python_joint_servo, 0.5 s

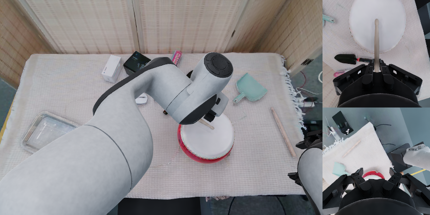R joints -18 -41 -10 -153 -8 112 51, 289 -412 308, -1 -1 -100, -88 48 0, 85. L joints -31 19 -9 -108 12 125 32, 493 -126 195, 6 10 -99, -84 55 0, 14. Camera 231 -34 869, 38 1 -93, -1 -100 -1
right.servo_j([-0.308, -0.716, -0.177, -2.672, -0.134, 1.960, 0.898])
right.gripper.move(0.085)
left.servo_j([-0.535, 0.326, -0.163, -1.892, 0.205, 2.189, 0.550])
left.gripper.move(0.014)

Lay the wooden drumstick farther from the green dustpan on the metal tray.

left.servo_j([-0.605, 0.353, -0.136, -1.875, 0.385, 2.139, 0.388])
left.gripper.move(0.000)
